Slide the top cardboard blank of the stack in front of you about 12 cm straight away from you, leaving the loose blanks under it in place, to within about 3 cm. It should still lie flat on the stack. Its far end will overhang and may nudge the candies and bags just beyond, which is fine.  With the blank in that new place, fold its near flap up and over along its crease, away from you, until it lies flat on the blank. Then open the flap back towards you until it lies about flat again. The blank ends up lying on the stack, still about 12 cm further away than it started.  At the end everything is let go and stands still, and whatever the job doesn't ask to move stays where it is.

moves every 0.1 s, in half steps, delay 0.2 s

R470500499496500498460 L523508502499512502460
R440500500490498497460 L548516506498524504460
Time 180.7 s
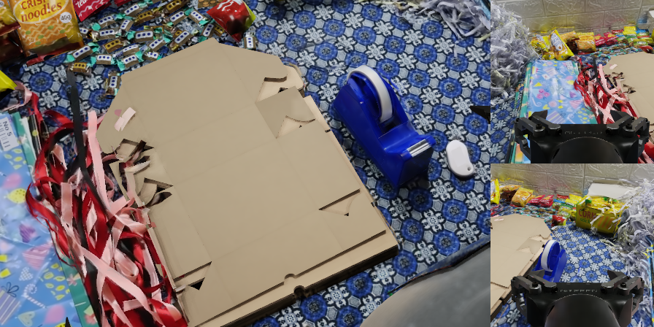C565 R579695372440554559568497573102e648658248 L434698291482558580598504520102e503647164

R434490499494496499460e526516552 L545520504496522503460
R436492500494496499460e599448590 L545520504496522503460e466466483
R428502492490496497460 L555520506498528504463e459464484
R439512484490492493460 L547520503496524503475
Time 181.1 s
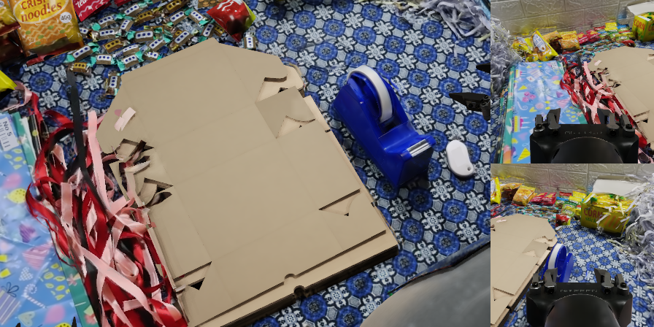C565 R570695373441558556569501572055e652659257 L441700292491558581600507506055e500643162

R436510485491494496466e563452628 L545520504496522503490
R431508491491496496480e548464645 L553520506498526504500
R439506488493492497494 L545520504497522501500
R438506490493494497500 L545520504496522503500
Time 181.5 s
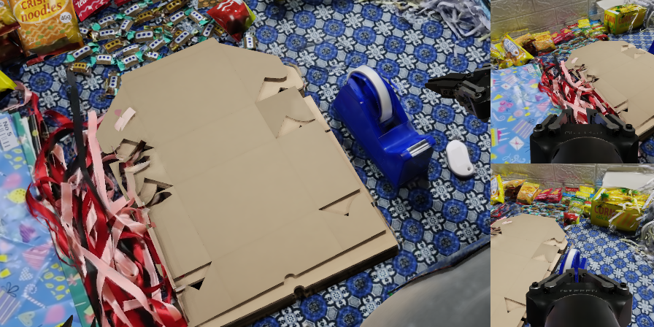C565 R557696372442563551569505572003e669648281 L450704293504559581599510487025e493639160

R433512492490498497500e492502627 L552520507497528505500
R444510493493496497500e489500606 L546518507497522501500
R445514494493496497500 L544520506497522501500
R435516491492496498500 L552522507498528504500
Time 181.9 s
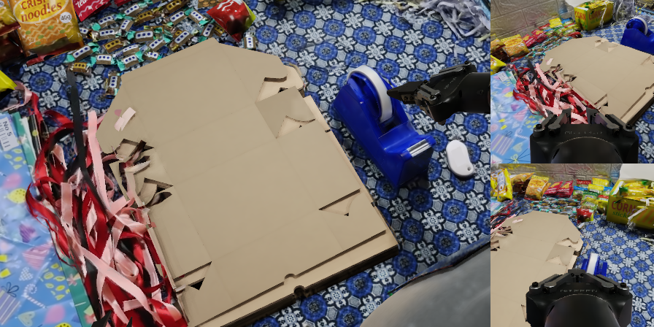C565 R545698370442567546567509573000e670648305 L459707295517561578595512470025e485637160

R442514492494496499500e464520580 L545518508498522504500
R443516490492498498500e458522577 L545518508498522504500
R440522491491498496500 L553520510498528504500
R444516493492498498500 L545518508498524504500
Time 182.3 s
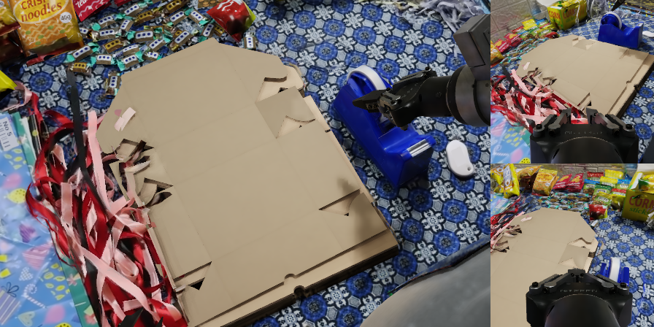C565 R533701368442571540566512574000e663653321 L468711296528562573588514454025e477637162

R443518490492498498500e447528554 L542520509498522504500
R438526486492498498500e440530555 L550522511496526503500
R445522489492498498500 L544518510496522503500
R449526486490498497500 L541520511498522504500
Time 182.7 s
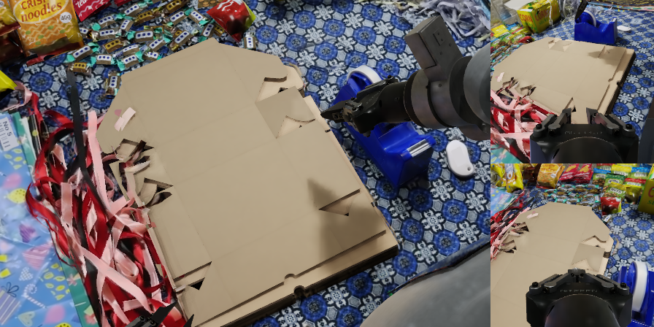C565 R522705366443575535566516574000e652660332 L477715299539564566578516439025e466639166

R443530486490498497500e439530535 L549524513498528504500
R450528485492498498500e449516537 L541520511498524504500
R451528487493500497500 L539522512498522504500
R444534482491498496500 L547526514496526503500
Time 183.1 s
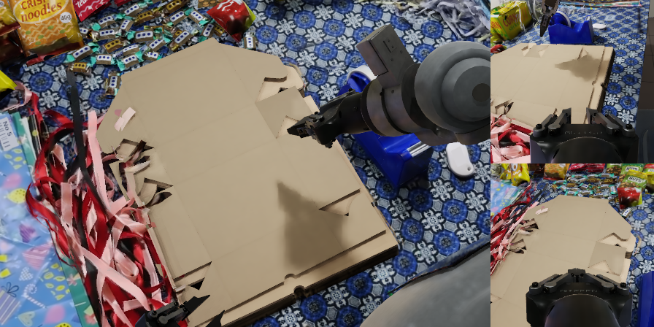C565 R511710363444578529565520573000e641666339 L485719302548566557565517426025e454642174

R449530482492498498500e452510530 L538522514496522503500
R454534485492500498500e456498536 L536524517498522504500
R452538484491498496500 L543528521497526505500
R456534481490498497500 L536524517498520504500
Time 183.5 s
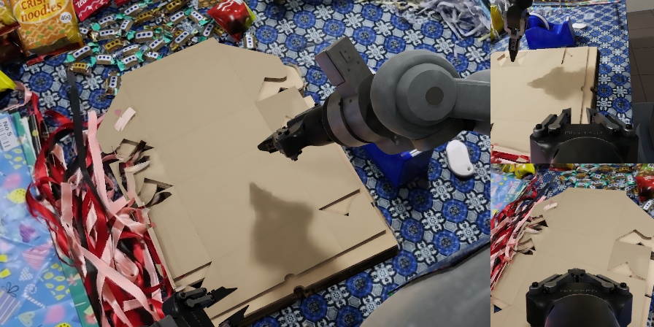C565 R501716359445580524565523572000e630670344 L493723305555568548551517416025e445648184

R462530486492498498500 L527520522500508500500
R467530486493498497500e466486534 L524522520
R471526486495500497500e470476543 L521518517
R478520496498500499500 L516516512
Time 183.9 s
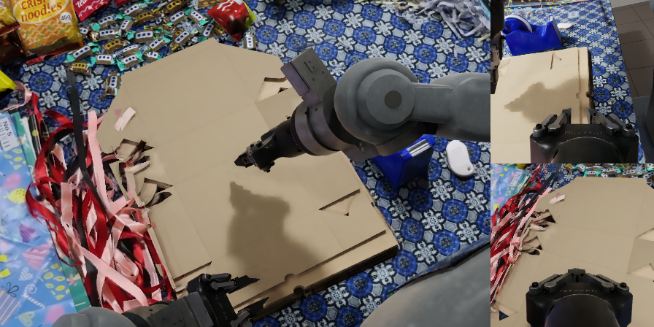C565 R492722356446582518565527571000e622672347 L499727310559570541541518411025e443656193

R482518491496498498500 L513514511
R487512494e484480528 L510510507
R494510499e492470534 L505510503
R502514505 L500512500
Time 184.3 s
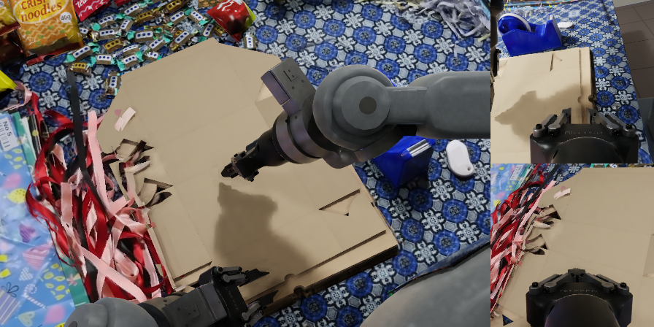C565 R488726354447583515565528571000e617670352 L503730313559570541541517411025e445661196

R505516504 L500514500
R504512502e499480520 L500510500
R504512502e499474524 L502510501
R504512506 L500510500
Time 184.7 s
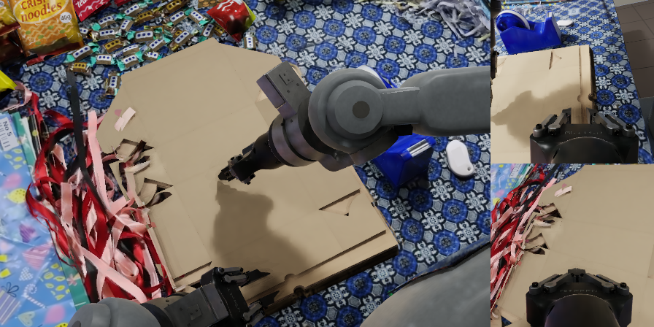C565 R487728353447583515564528571000e616667356 L503732313559570541541517411025e445662196

R503514504 L500512500
R503510504 L500508500
R504508502e500490509 L501506498
R505508503e500490509 L501506498
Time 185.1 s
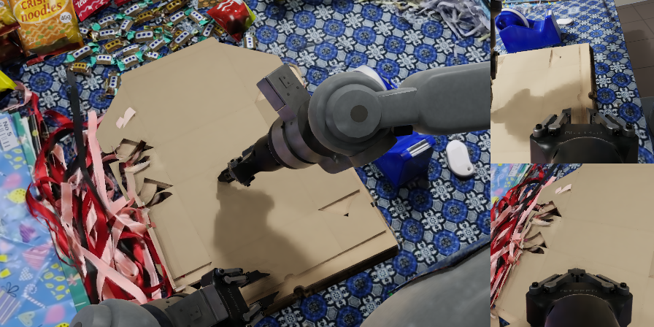C565 R487729354447583515564528571000e616664359 L503733313559570541541517411025e446663196

R506508501 L501504498
R506508501 L501504498
R506508501 L499504497
R506508501 L499504497
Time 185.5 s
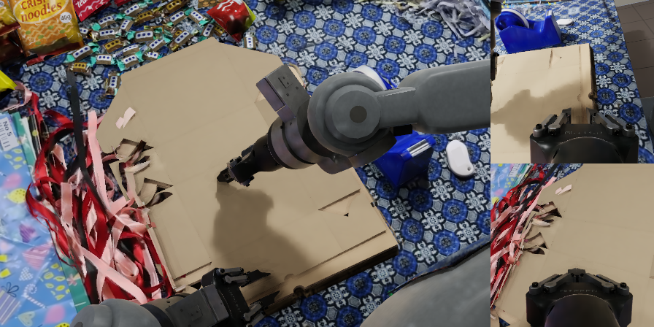C565 R487729354446583515564529571000e615663360 L503734313559570541541518411025e446663197

R506508501 L499504497
R506506501 L499504497
R506506501 L499504497
R506508501 L499504497
R506508501 L499504497
R506506501 L499504497
R506506501 L499504497
R506506501499500497509 L497502507
R506506501 L492502516
R506506501 L489502517
R506506501e499484515 L489502514
R506506501e498480517 L490494511
R506506501 L490484511503498504500
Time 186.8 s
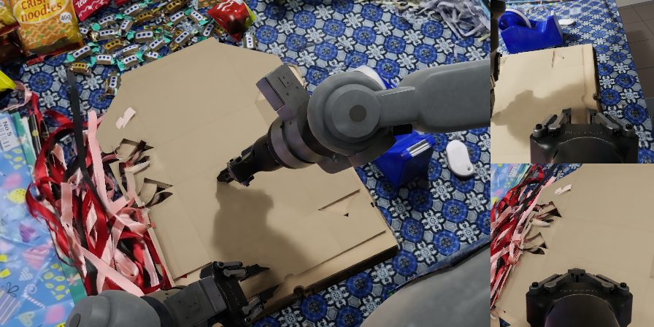C565 R487729354447583515564529571000e615662360 L503734315559570540541517410025e446664198

R506506501 L490476511515500510500
R506506501 L490468511527500513500
R505506498 L502472496531500513500
R505508498e498484513 L509480482532500516500
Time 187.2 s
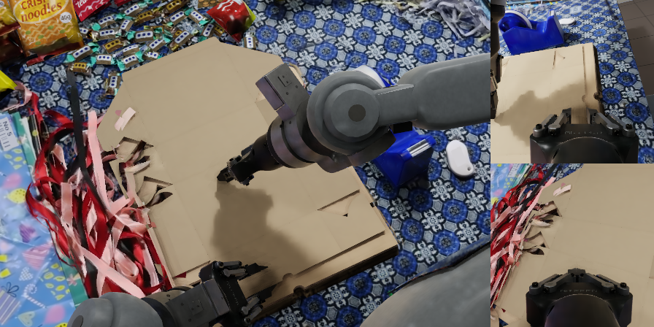C565 R487729354447583515564528571000e615660362 L502732315557570544540523411025e446663196

R505506498e498482513 L511494481531500515500
R505506498 L515504487530502512500
R505506498 L506504496530500512500
R505506498 L502504501528500511500
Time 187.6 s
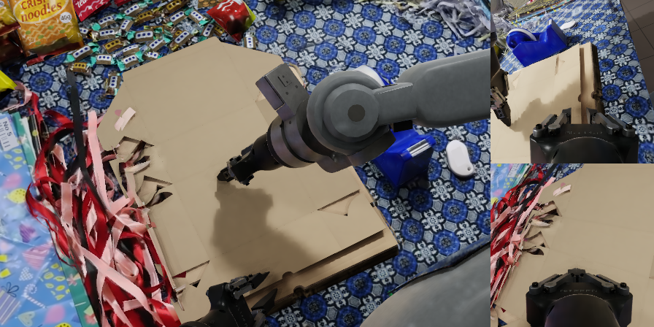C565 R487729354447583515564528571000e614658363 L502731314548564559536547420025e449655186

R505506498 L499498511528500511500
R505506498 L494496517529500514500
R505506498e500488509 L494496517516500508500
R505506498e499486511 L495496515
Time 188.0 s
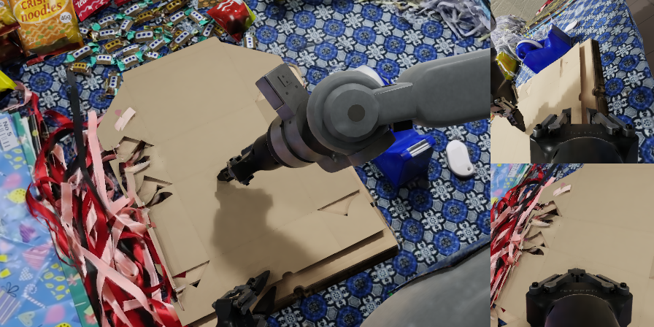C565 R487729354447583515564528571000e614658364 L501732316542554572530567432025e453652181

R505500498 L494492513
R505494498 L497492505
R505490498 L498492504
R501486498 L498490504
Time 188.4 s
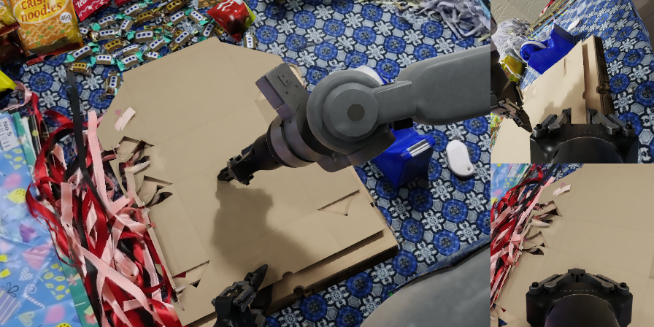C565 R487729354447584515565528571000e614656365 L501732317541553574528570435025e454654181

R497482496 L497490505
R493478497 L499490506
R492476498 L500490504
R491480500 L500492504501500498495
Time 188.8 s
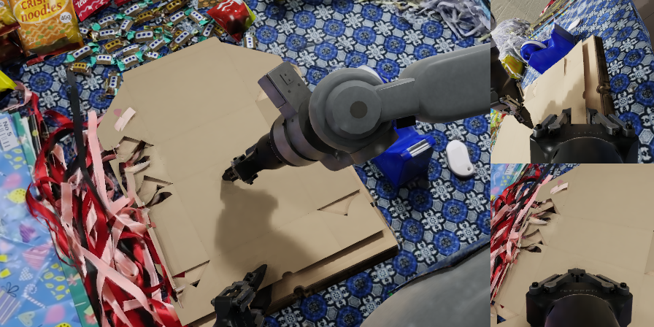C565 R489728354449585515565527571000e614656365 L500732317541553574529570435025e454653181

R491484500 L499496502501500498495
R491486500 L500498500500500500495
R491486500 L498500499500500500495
R494492499 L500500500500500500495
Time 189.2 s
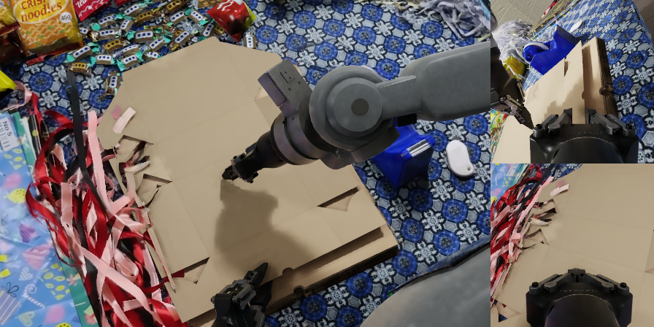C565 R488727354448584515565527571000e614655365 L500730318542552575529570435021e454653181

R496496498 L500500500500500500495
R496496498 L500500500500500500495
L500500500500500500495
L500500500500500500495
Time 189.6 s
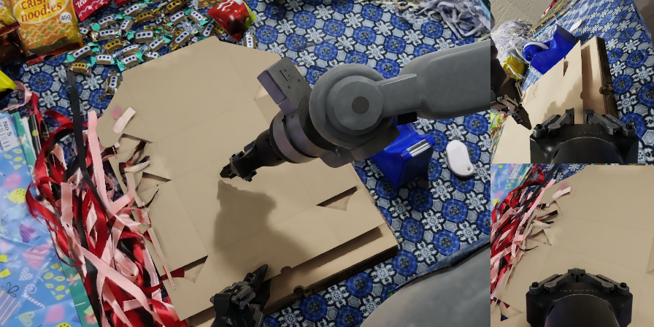C565 R488726354448584515565528571000e614655366 L500730318542552575529570435015e454653181

L500500500500500500495
L500500500500500500495
L500500500500500500495
L500500500500500500495
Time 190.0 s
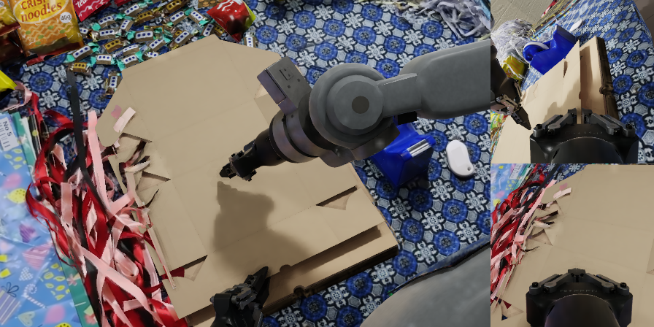C565 R488726354448584515565528571000e614655366 L500730318542552575529570435009e454653181

L500500500500500500495
L500500500500500500495
L500500500500500500509
hold
hold
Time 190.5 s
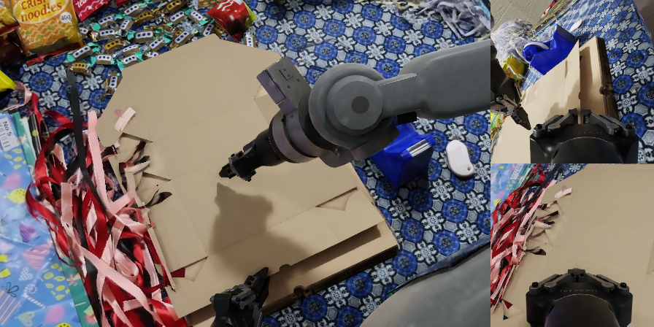C565 R487725354448584515565528571000e614655366 L500730318542552575529570435007e454653181

hold
R502490528500502500500 L497498507
R502478556500504500500 L492494516
R505478567502506501500 L491492518
R507496568 L482494533500496500500
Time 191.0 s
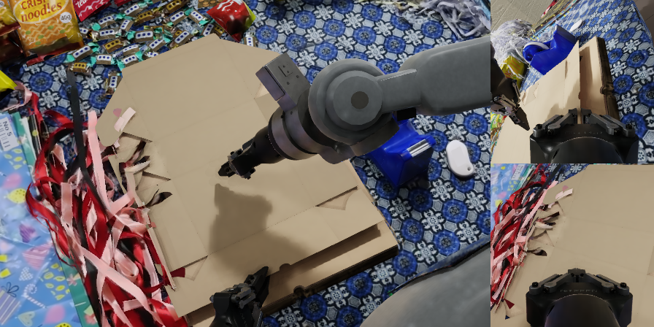C565 R487724356447584514564529571000e614654366 L500730319542552574529570435008e454654181

R508510571 L474496550500494500500
R510514585 L467498559
R507510559 L479500534
R510512558e499472515 L480502537500496500500
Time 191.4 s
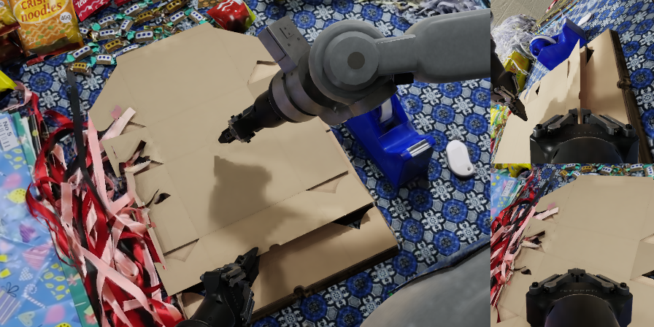C565 R487723368447583515565529570000e616651368 L496729326540552575530570435007e454659185

R507514559e496468518 L476502544
R513516570 L473502547500494500500
R511516554 L480504537
R508512533 L492502521
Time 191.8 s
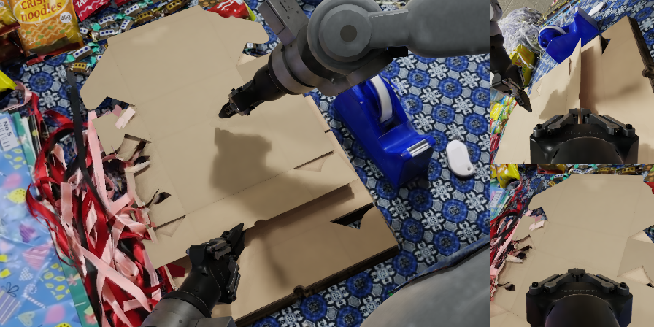C565 R487724379446583515565529570000e615646370 L491729335538552576531570436007e454664190

R507512523e494476513 L489504517
R505514518e493472514 L491504518
R506512520 L490504520
R504512515 L493506514
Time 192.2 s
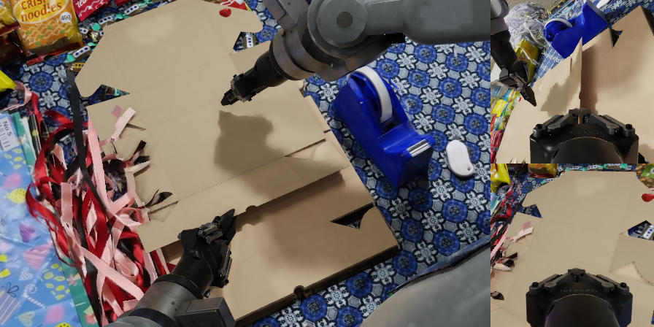C565 R488726385447583515565529570000e615644372 L488729340537552577532570437007e455668194

R503510512 L495506511
R504508511e493480510 L497504507
R504510506e492478512 L500504504500500500518
R504514506 L502504501500500500518
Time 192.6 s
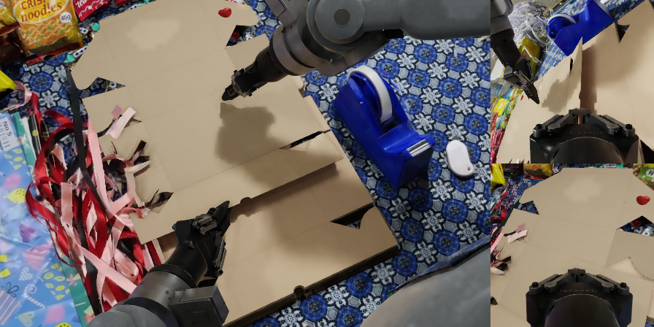C565 R488727388447583515566529570000e614642373 L487729343537552577532570437007e454670196

R505518503 L502502501501500498513
R504514502
R504510502
R504508502e496490505
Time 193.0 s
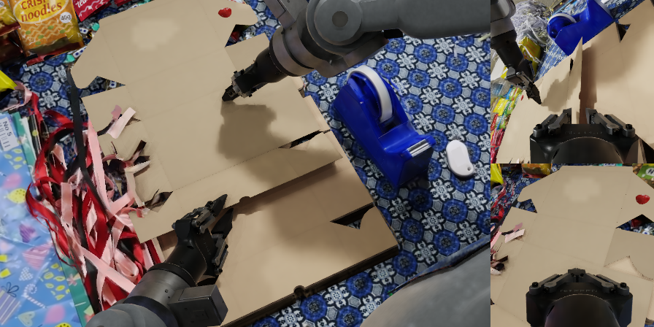C565 R488729388447583516566528570000e612639374 L487729343537552577532570437023e455670197

R504508500e497490505
R506508501
R506508501
R504506500
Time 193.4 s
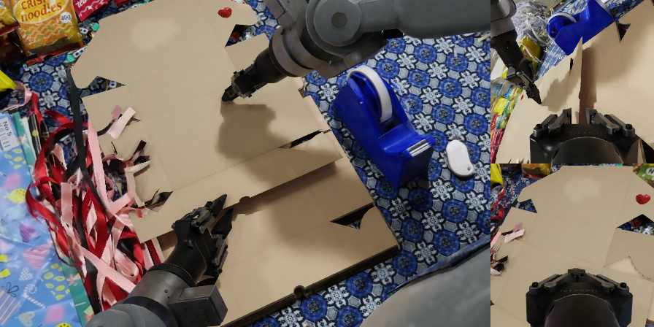C565 R488729388447583516566529570000e612638375 L487730343537552577533570437024e454670197

R504506500
R504506500
R504506500
R504506500
R504506500
R504506500
R504506500
R504506500 L502492505500512500500
R504506500 L504484511500522500500
R504506500 L468474511493514501500
R504506500 L445468503485504495500
R504506500 L449458518478500491500
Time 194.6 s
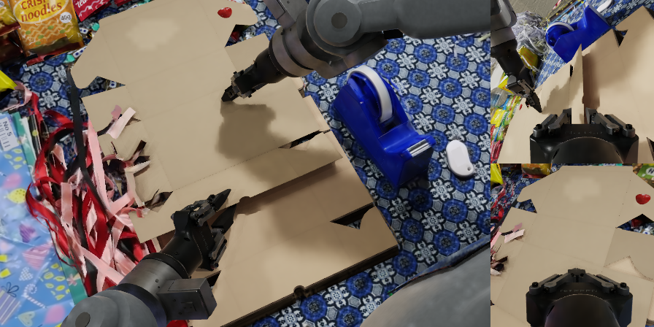C565 R488729388447583516566529570000e612639375 L487727344545552573528569433024e451670201

R504506500 L469458532472500489500
R504506500 L477464542471502486500
R504506500 L477478542468502483500
R504506500 L474488545468500483500
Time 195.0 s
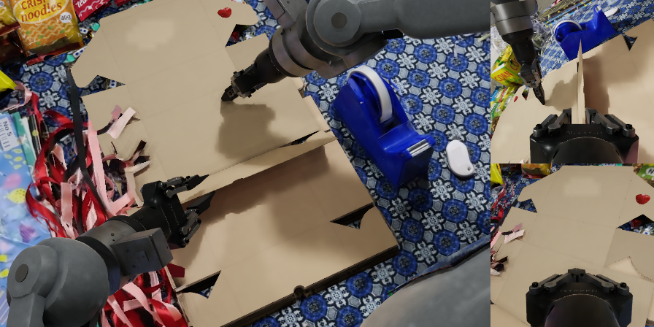C565 R488729388447583516566529570000e612639375 L480720348551560561532553421024e443670212

R504506500 L471496546469500485500
R504506500 L474506545468500484500
R504506500 L474510545467498482500
R504506500 L473520542467498482500
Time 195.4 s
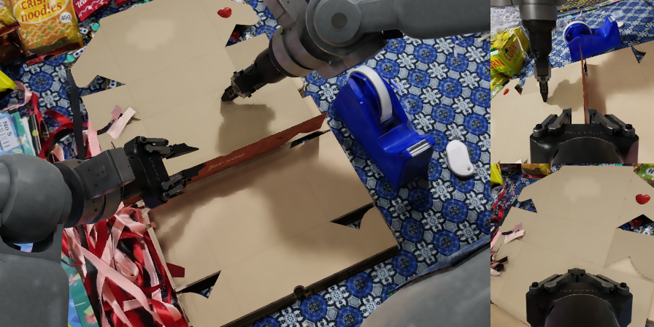C565 R488729388447583516566529570000e612639375 L477717356560566545535529411024e439673232

R504506500 L473526542467498482500e475470597
R504506500 L475534537467498482500e474460594
R504506500 L472544531465498485500
R504506500 L479546521467498486500
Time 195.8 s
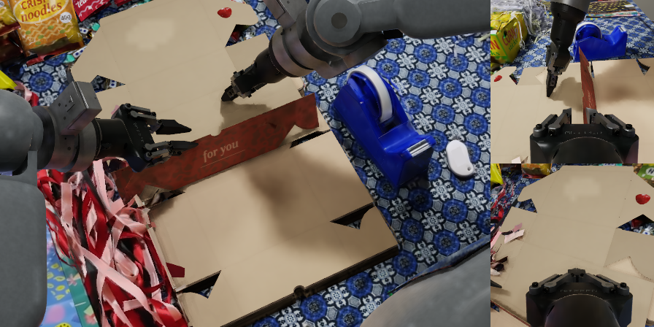C565 R488729388447583516566529570000e612639375 L474720364570565530537503407024e437671254

R504506500 L483540516471496486500
R504506500 L486534511477496489500e495468557
R504506500 L488522506487498494500e483466532
R504506500 L484522501
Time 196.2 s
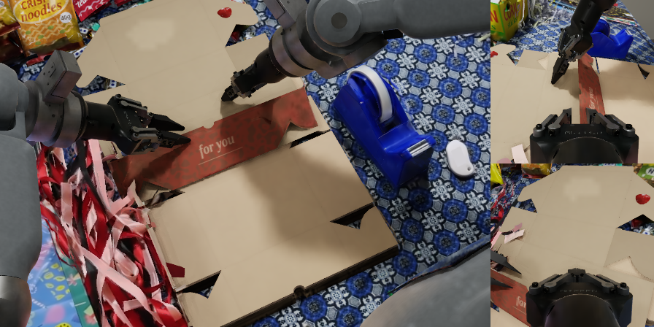C565 R488729388447583516566529570000e612639375 L472726368577562517536479409024e437666270

R504506500 L488520503
R504506500 L496516505
R504506500 L496508503e487482505
R504506500 L496510500e483478503
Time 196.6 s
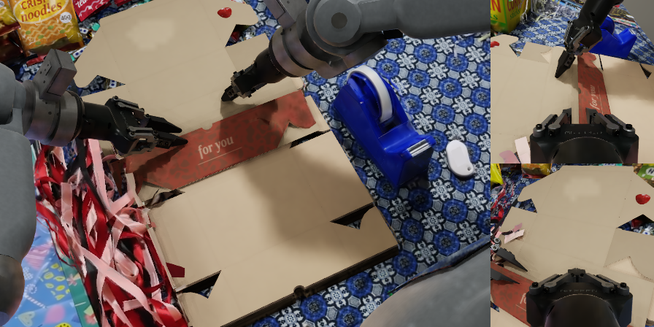C565 R488729388447583516566529570000e612639375 L471730369577562515537476410024e436662275

R504506500 L491516496
R504506500 L495516496
R504506500 L496514498
R504506500 L501510498e490486502
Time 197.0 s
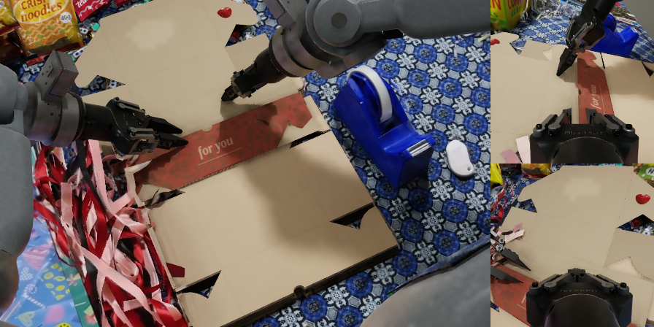C565 R488729388447583516566529570000e612639375 L470732370577562515537476410024e434660276

R504506500 L499506497e488484501
R504506500 L494506495
R504506500 L494506495
R504506500 L494506495
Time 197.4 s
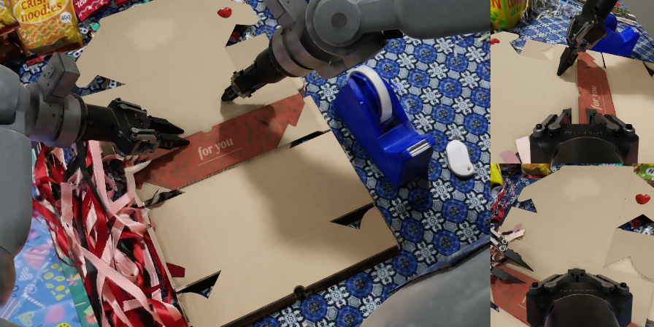C565 R488729388447583516566529570000e612639375 L471733370578561515536476410024e433658276

R504506500 L494504495
R504506500 L495504496
R504506500 L497504496
R504506500 L499504497
R504506500 L499504497
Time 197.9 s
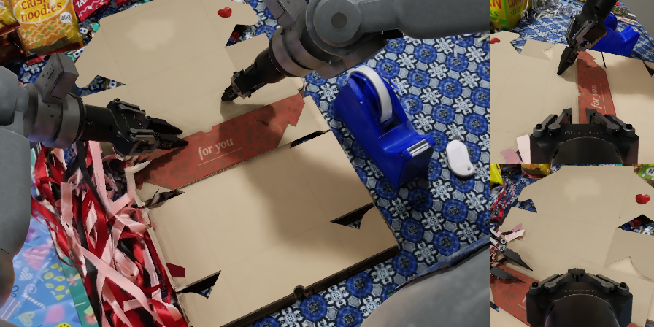C565 R488729388447583516566529570000e612639375 L470733370578561515537476410024e433658276

R504506500 L499504497
R504506500 L499504497
R504506500 L499504497
R504506500 L499504497
R504506500
R504506500
R504506500
R504506500
R504506500 L502500492
R504506500 L504498487
R504506500 L506498483
R504506500 L511498483
R504506500 L513496486e482486487
R504506500 L511494490e482480491
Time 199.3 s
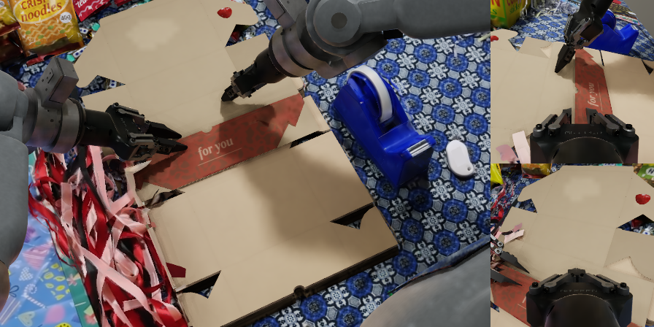C565 R488729388447583516566529570000e612639375 L470733368577562515537476410024e432658273

R504506500 L511486492
R506506501 L511476490
R506506501 L513462491503502499500
R508506502 L514454489505502498500
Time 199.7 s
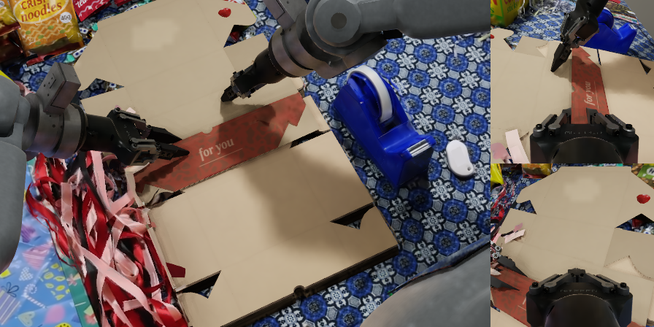C565 R488729388447583516566529570000e612639375 L471732365576563515538476411025e429655271

R507506503 L526440468509502500500e464472445
R507506503 L537428447513502502500e457466419
R507506503 L547444434513506502500
R507506503 L555460438513506500500
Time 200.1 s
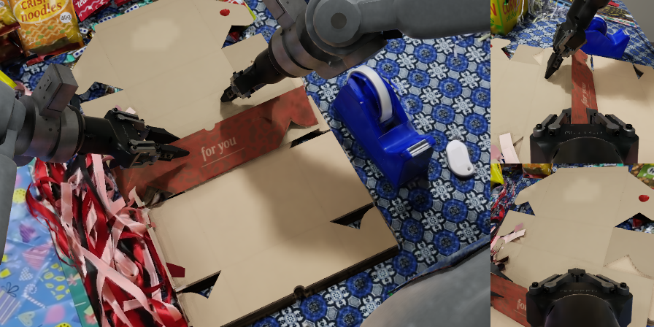C565 R488729388447583516566529570000e612639375 L472724360575564519540479411025e424652262

R507506503 L542472454509504500500
R507506503 L539486457509504500500
R507506503 L540500455513502500500
R507506503 L532502462509502500500
